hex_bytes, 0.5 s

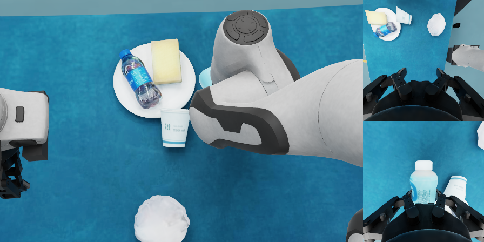R 99 902 346, 0 100 0, -93 0 -37, 60. L -258 692 171, 0 100 -3, 8 -3 -100, 85. Camera 995, 0 95 32, 100 0 0

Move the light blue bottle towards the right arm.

7F57FA7E3800800800C40800800800800800800003
